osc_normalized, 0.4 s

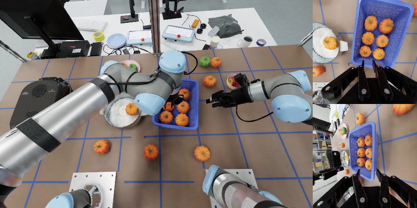R 434 -276 208, 11 66 -74, -13 -73 -67, 57. L 423 -56 221, 0 0 -100, 1 -100 0, 30. Camera 158 -17 806, 43 3 -90, -2 -100 -5

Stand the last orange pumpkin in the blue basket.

[0.002, 0.002, -0.004, 0.000, 0.000, 0.000, -0.30, 0.000, 0.000, 0.000, 0.000, 0.000, 0.000, 0.33]
